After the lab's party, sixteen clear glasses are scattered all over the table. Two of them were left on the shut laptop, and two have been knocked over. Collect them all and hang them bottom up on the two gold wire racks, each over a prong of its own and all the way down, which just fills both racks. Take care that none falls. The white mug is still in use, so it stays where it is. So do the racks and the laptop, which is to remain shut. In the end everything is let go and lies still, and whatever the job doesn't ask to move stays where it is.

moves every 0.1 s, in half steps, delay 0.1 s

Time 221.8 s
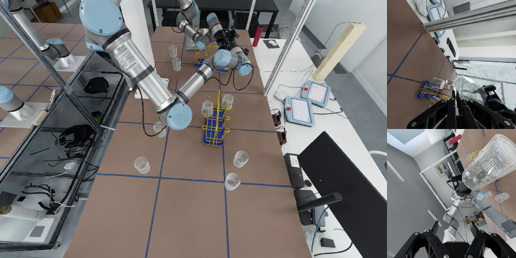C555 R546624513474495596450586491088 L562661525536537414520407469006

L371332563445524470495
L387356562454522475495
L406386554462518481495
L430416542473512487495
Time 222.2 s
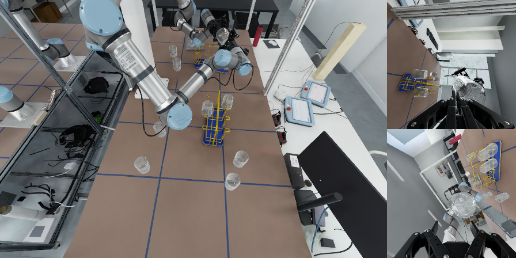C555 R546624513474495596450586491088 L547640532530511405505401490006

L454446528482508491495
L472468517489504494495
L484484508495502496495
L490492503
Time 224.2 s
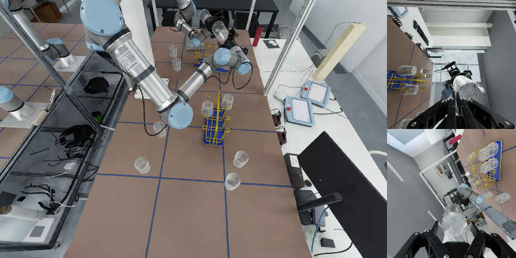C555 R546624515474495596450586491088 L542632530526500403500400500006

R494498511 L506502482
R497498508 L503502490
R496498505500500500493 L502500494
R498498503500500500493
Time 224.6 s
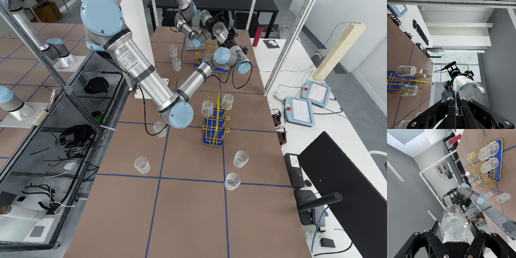C555 R545624516474495596450586491088 L542633527526500403500400500006

R498498503500500500460
R499498502500500500460
R500500500500500500460 L500500500500500500540
R500500500500500500460 L502500501500500500540
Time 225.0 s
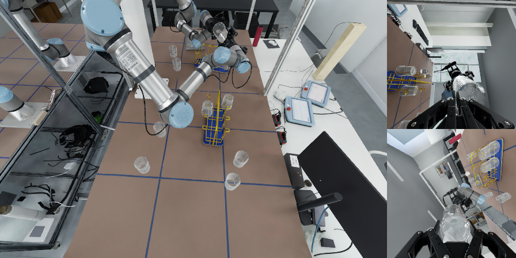C555 R545624517474495596450586491081 L542633527526500403500400500006

R502492491500500500470 L498494509500500500540
R506484482500500500469 L495484516500500500540
R507478475500500500469 L493476525500500500540
R511472466 L492470534500500500540
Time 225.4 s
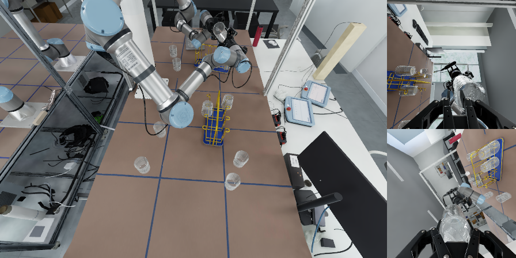C555 R545623517474495596450586491071 L542632527526500403500400500038

R511472463 L492468537500500500540
R510474465 L493470535500500500540
R508480473 L495478526500500500536
R506488479 L498486519500500500523
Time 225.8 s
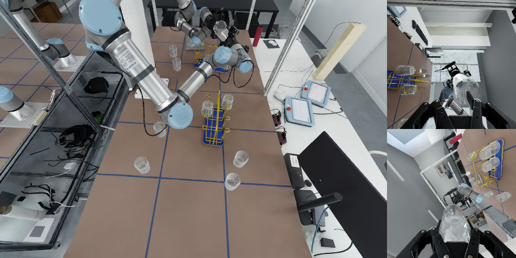C555 R546620514474495596450586491071 L541629530526500403499400500065

R504494488 L500492513500500500509
R503498492 L501496508
R502498494 L501498506
R502500494 L501498506
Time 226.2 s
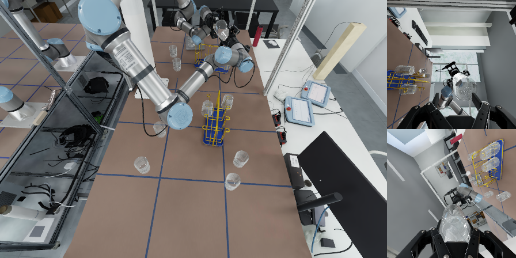C555 R546619512474495596450586491071 L541627532526500403499400500088

R502500494 L499498504
R501500496
hold
hold
hold
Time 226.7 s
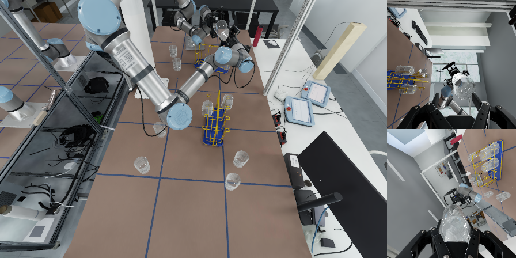C555 R546619511474495596450586491071 L541627533526500403499400500088

R496504502
R486512505496494499490
R471528505490490497490
R450548507481484495490
R428570508472478494490
R411590505465472490490
R396608498456466489490
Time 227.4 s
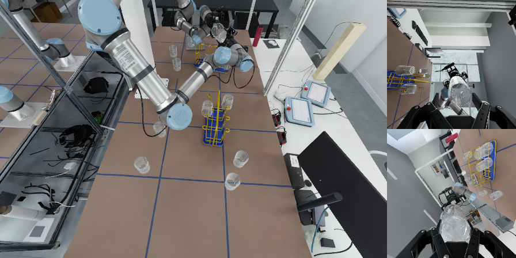C555 R543622511470500595452586485071 L541627533526500403499400500088

R387624489451462485490
R383640478443460482490
R384650464439460478490
R389660450432460473490
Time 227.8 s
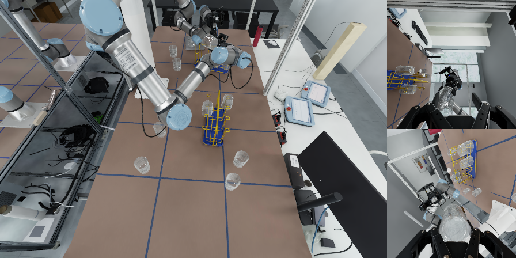C555 R530635511457519588460584463071 L541627533526500403499400500088

R402664437430460469490
R417664424428462462490
R437660411428464460490
R460654404427468454490
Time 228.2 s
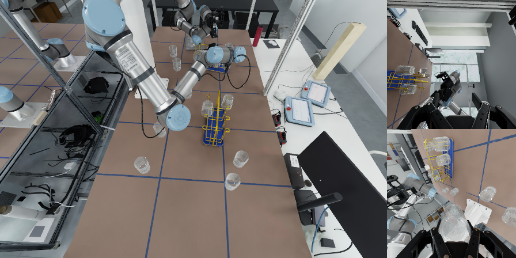C555 R516657503447551568481571432071 L541627533526500403499400500088

R482642398431472449490
R503628397433474446490
R522612399435478443490
R541594403441482442490
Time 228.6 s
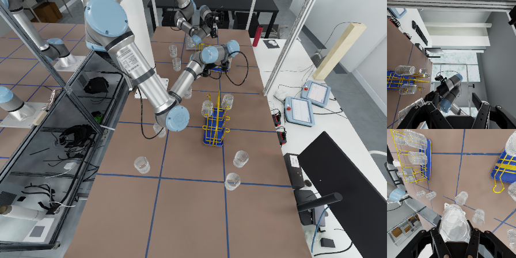C555 R512673493452575545500552414071 L541627533526500403499400500088

R554576410444486442490
R563560417451490442490
R568544428457492444490
R567530438462494448490
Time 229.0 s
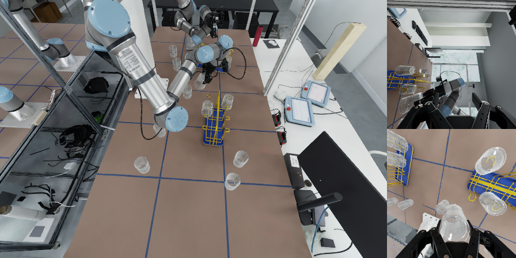C555 R518685480472594519518524405071 L541627533526500403499400500088

R565518449468496453490
R559508459475496461490
R549504469482498468490
R536500480487498477490
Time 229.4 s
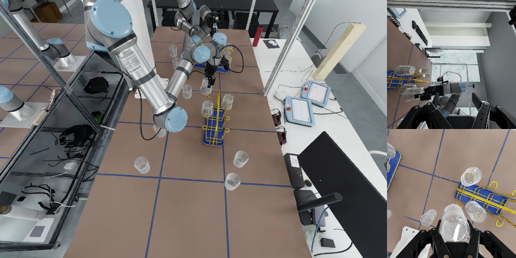C555 R526687473492600505523506403071 L541627533526500403499400500088

R521500489491498486490
R511500496494500491490
R504502498
hold
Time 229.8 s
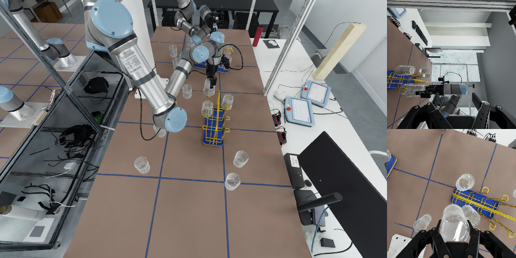C555 R530687471499600500523500403071 L541627533526500403499400500088

hold
hold
hold
hold
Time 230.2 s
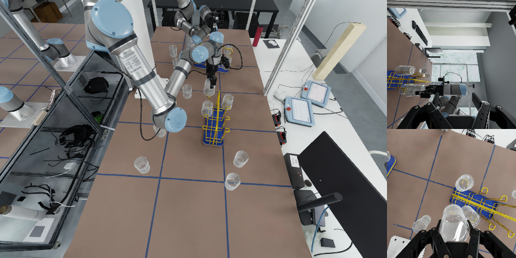C555 R530687471500600499523499403071 L541627533526500403499400500088

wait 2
R500510500
R503522500
R504528498502498501490
R504538498
R504542498
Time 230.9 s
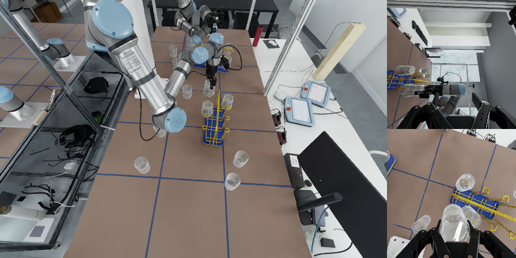C555 R530689471500600500523500403071 L541627533526500403499400500088

R501546498
R501548498
R501550498
R501550498
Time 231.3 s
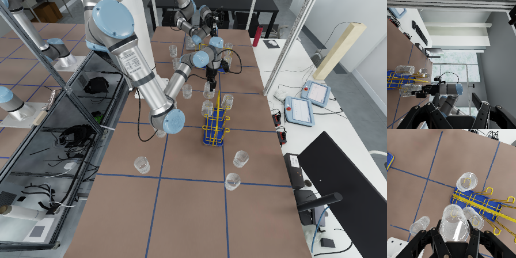C555 R530694471500600500524500403071 L541627533526500403499400500088

R501552498
R501542498
R501542498
R501542498
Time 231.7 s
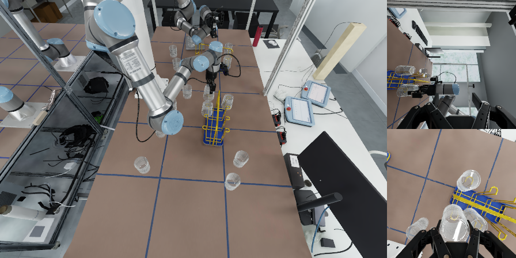C555 R530700471500600500524500403071 L541627533526500403499400500088

R501546498
R501548498
R501550498
R501552498
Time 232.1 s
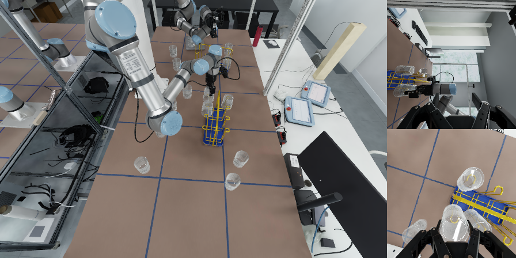C555 R530705471500600500524500403071 L541627533526500403499400500088

R501552498
R501542498
R501532498
R501522498
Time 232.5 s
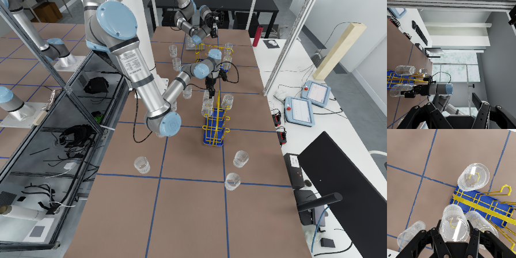C555 R530711471500600500524500403071 L541627533526500403499400500088

R501514498
R501510498
R501506498498500499514
R501506498498500499509
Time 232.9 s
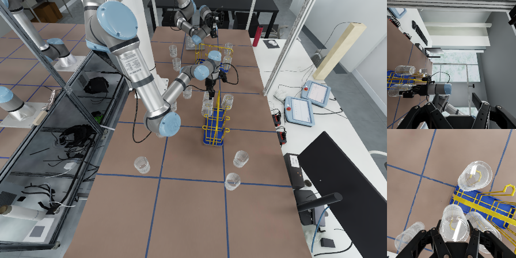C555 R530713471500600500524500403071 L541627533526500403499400500088

R501492498498500499509
R500478500500500500509
R500466500500500500508
R500456500
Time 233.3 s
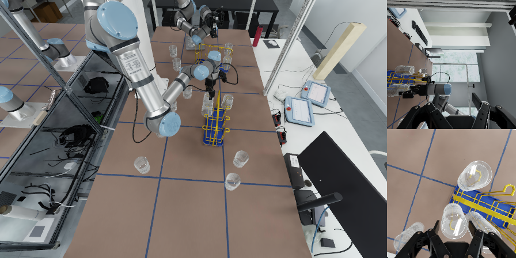C555 R530713470500600500524500403081 L541627533526500403499400500088

R503450500
R503448500
R503446500
R503458500
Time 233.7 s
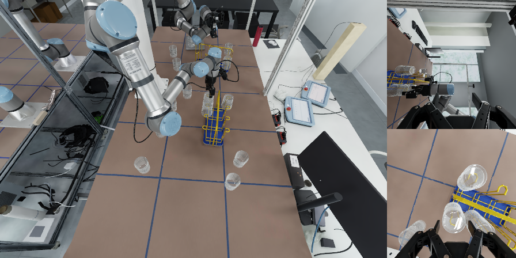C555 R530708470500600500524500403080 L541627533526500403499400500088

R502458501
R502458501
R502454501
R503450500
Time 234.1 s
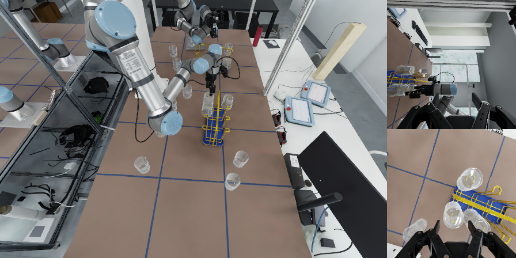C555 R530703471500600500524500403080 L541627533526500403499400500088

R503448500
R503446500
R503446500
R502458501
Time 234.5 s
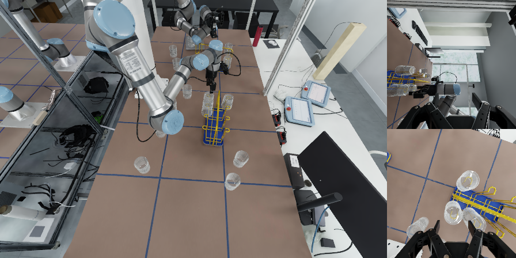C555 R530697471500600500524500403080 L541627533526500403499400500088

R500470500
R500482500
R500490500
R503494500
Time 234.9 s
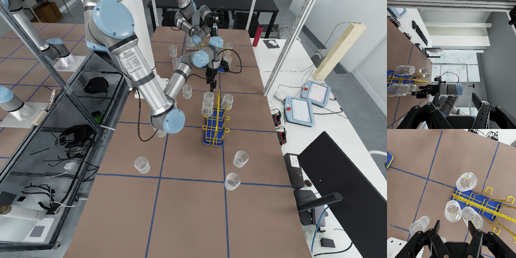C555 R530693471500600500524500403080 L541627533526500403499400500088

R503494500
R503496500
hold
hold
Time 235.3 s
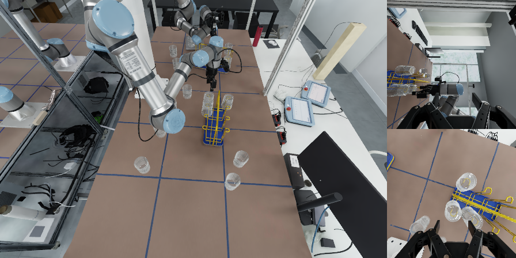C555 R530693470500600500524500403080 L541627533526500403499400500088

hold
R492510507500502500500
R472532527500506500500
R442566556500514500500
R403602587500522500500
R365630613503530500500
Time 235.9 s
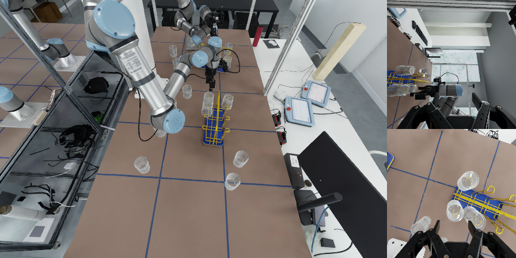C555 R527696473500600500522500402080 L541627533526500403499400500088

R333646632504534501500
R361616605504528501500
R348612606507530500500
R347600602507530500500
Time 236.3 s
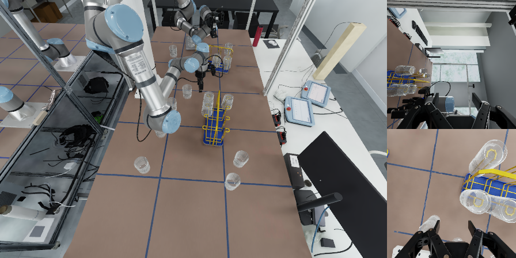C555 R511711487500600501510501400080 L541627533526500403499400500088

R348590593509528502500
R370572577509524502500
R407550552506516502500
R443530532504510501500
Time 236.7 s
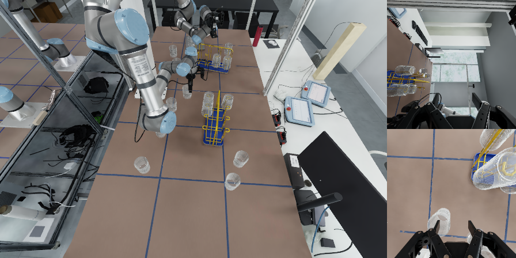C555 R494721498500600504498504400080 L541627533526500403499400500088

R468516516
R484510508
R490506503
R494504501
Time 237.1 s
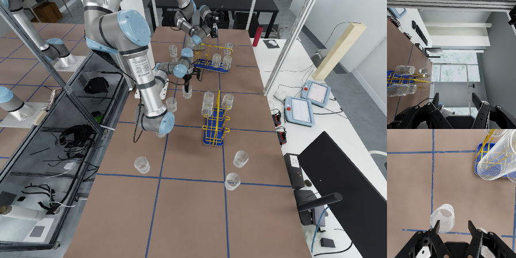C555 R490724501500600506495506400080 L541627533526500403499400500088

R496504499
hold
hold
hold
